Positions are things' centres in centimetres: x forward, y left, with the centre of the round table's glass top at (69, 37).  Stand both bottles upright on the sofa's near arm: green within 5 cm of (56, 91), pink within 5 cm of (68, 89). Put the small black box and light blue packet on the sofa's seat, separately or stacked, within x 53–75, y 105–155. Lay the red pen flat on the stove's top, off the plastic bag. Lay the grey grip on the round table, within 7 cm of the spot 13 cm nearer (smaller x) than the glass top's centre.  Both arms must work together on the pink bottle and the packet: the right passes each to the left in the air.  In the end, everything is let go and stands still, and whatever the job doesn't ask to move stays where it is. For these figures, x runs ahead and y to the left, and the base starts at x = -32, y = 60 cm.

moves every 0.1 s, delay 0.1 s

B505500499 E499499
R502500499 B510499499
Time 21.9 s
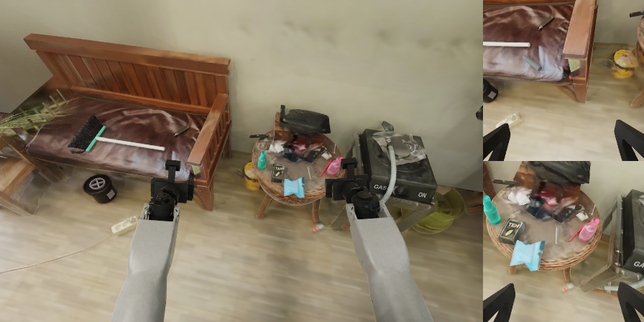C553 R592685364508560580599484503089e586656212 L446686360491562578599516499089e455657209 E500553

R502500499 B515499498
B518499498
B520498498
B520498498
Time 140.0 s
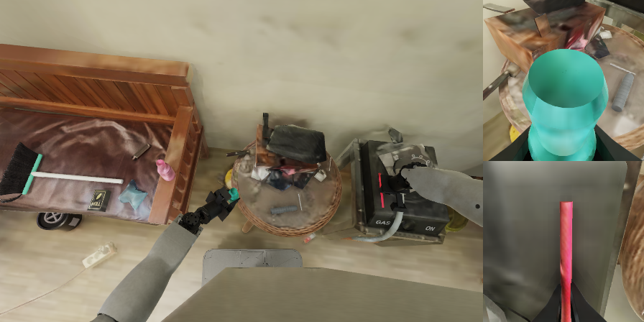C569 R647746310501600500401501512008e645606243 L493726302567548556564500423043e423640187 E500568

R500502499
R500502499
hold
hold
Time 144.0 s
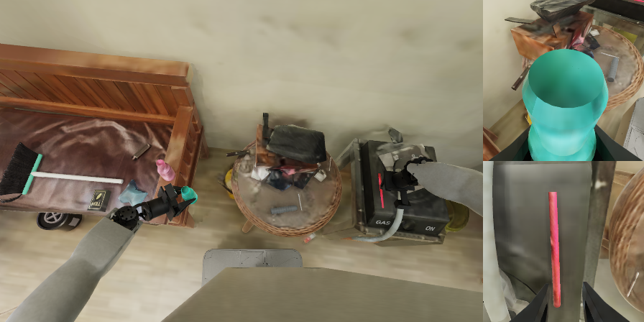C569 R643732311501600501401501512029e653596239 L453705297576547544550500414043e391621183 E500568

R488476503e511483500 L462507494
R488475506 L462507495500502501490
R488476507 L461508494
R489481501 L465508495499501501490
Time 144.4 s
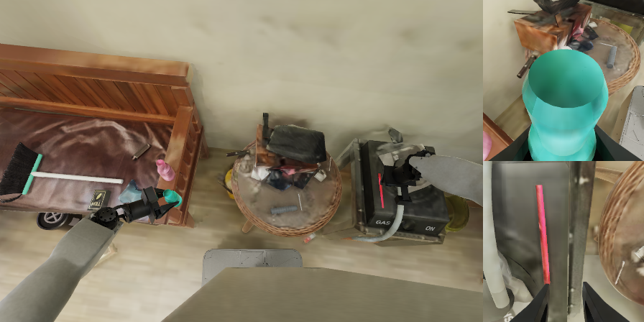C569 R637722313501600501401501512029e657590239 L437707294578547541547500412043e386617185 E500568

R491484501 L469511496
R492486500 L474514496499501501490e502504503
R493489501 L480513497e504507503
R497494500 L487514500
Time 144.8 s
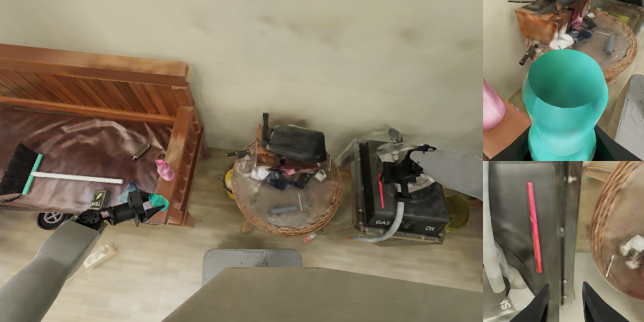C569 R634717313501600501401501512029e658588238 L427710292578549540546499411043e385616186 E500568

R499498499 L493514501
R501500497 L496512502
R501501497 L497511501
R501501498e501497504 L499508500
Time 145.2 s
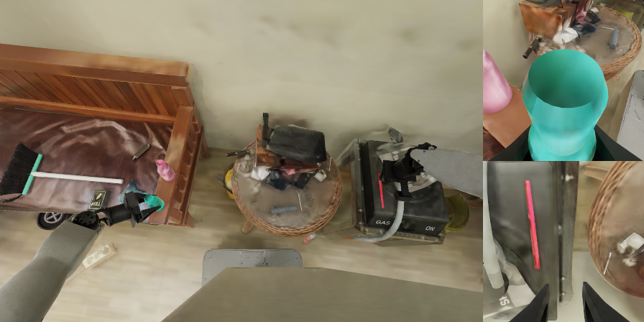C569 R634716313501600501401501512029e659587238 L425714292578549540546500411043e387618187 E500568

R501501498e501497504 L500508501
R501499502 L500509501
R500500503 L500510502
R501504496 L501511501
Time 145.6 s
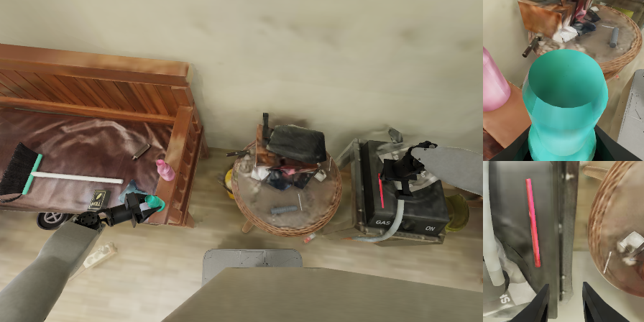C569 R634715315501600501401501513029e659586239 L425716292578548540546500411043e388619187 E500568

R500504496 L501508501
R499503497 L501505501
R500502499 L500504500
L500503501
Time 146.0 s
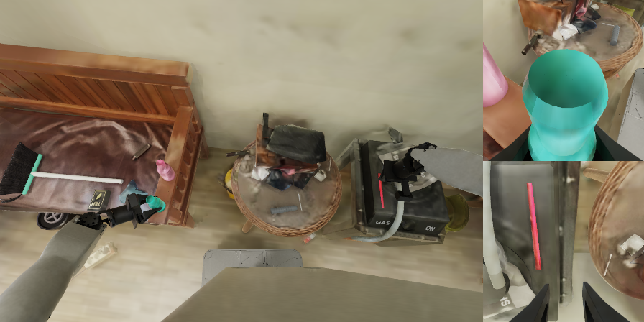C569 R634716314501600500401501512029e659586239 L424717292577549540546499411043e389620188 E500568

L500503501
R500502500 L500503501
R500502500 L500503500
R500502500 L500503500
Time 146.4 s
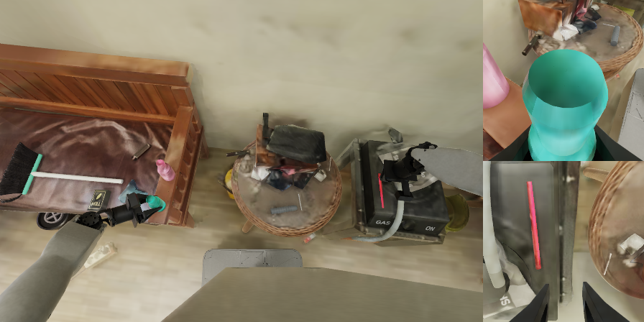C569 R634716314501600500401501512029e659586239 L425717293577549540546500411043e389620188 E500568

R499502500 L500502500
R500502500
hold
R499502500 L500502500
R499502500 L500502500
R500502500 L500502500
R500502500
hold
R500502500 L500502500
hold
L500502499
hold
R499502500 L500502500
R499502500 L500502500
L500502500
L500502499
L500502500
L500502499500500500538
L500502500500500500538
L500502500500500500528
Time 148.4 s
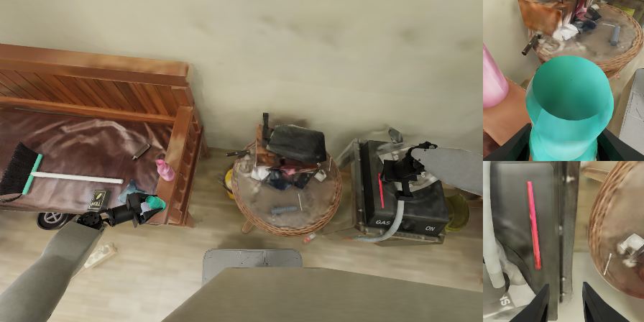C569 R634716314501600500401501512029e659586239 L425717293577549540546500411076e389620188 E500568

L500502500500500500508
hold
L500502500
L500502500
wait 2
L494499497
L488495494
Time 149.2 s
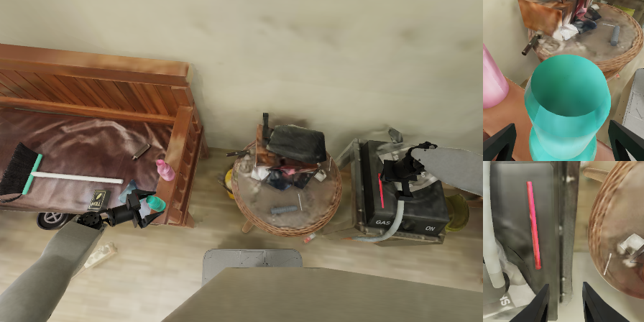C569 R634716314501600500401501512029e659586239 L424717293578548541547500412079e388618187 E500568

L482490489
L475487486
L471481483
L470477482
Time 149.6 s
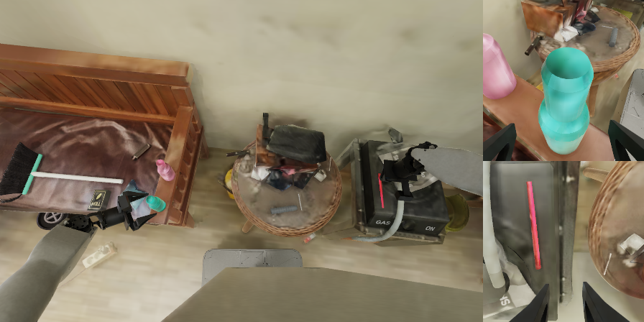C569 R634716314501600500401501512029e659586239 L417711289578548541547500412079e383613185 E500568

L471474481
L473475481
L479478483
L483482485
